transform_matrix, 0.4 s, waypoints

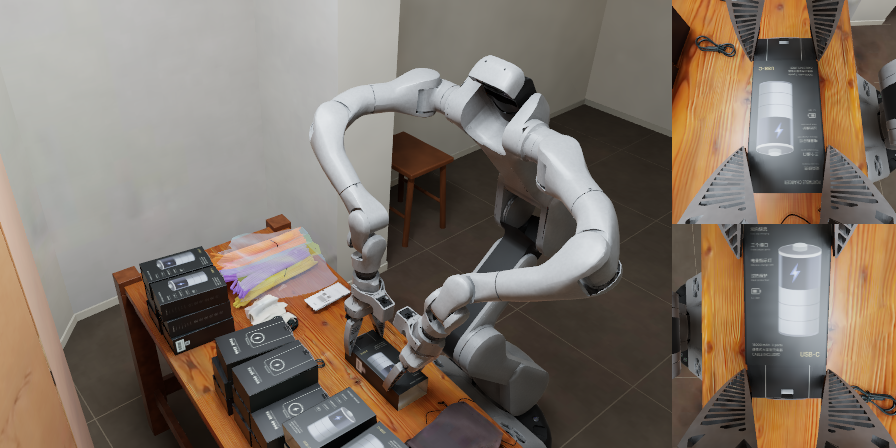R 369 -31 55, 0 0 -100, 100 4 0, 100. L 364 130 61, 1 -34 -94, -100 -4 0, 102. Base. Head 0 49. Camera 1180 1017 1353, -47 -68 -56, -83 56 0
right matrix: -0.039 0.999 0.001 0.369 0.999 0.039 0.004 -0.031 0.004 0.002 -1.000 0.055; gripper: 0.100
left matrix: 0.040 -0.999 0.013 0.364 -0.939 -0.042 -0.340 0.130 0.341 0.001 -0.940 0.061; gripper: 0.102
base: 0.000 0.000 0.000
head: 0.000 0.856

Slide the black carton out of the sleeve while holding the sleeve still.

right matrix: -0.040 0.999 0.002 0.369 0.999 0.040 0.004 -0.034 0.004 0.003 -1.000 0.056; gripper: 0.095
left matrix: 0.039 -0.999 0.013 0.363 -0.940 -0.041 -0.340 0.130 0.340 0.001 -0.940 0.061; gripper: 0.099
head: 0.000 0.855
